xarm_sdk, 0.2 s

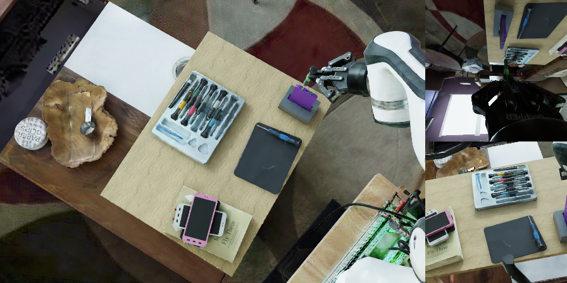R 442 -306 505, 68 19 -71, -25 97 2, 11. Camera 331 192 1643, 16 -17 -97, -74 -68 0
arm.set_servo_cartesian([442.3, -305.6, 505.0, 178.5, 45.0, -166.5])
arm.set_gripper_position(103)

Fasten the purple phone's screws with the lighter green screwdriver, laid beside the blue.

arm.set_servo_cartesian([441.8, -316.3, 503.2, 179.5, 45.1, -151.9])
arm.set_gripper_position(3)
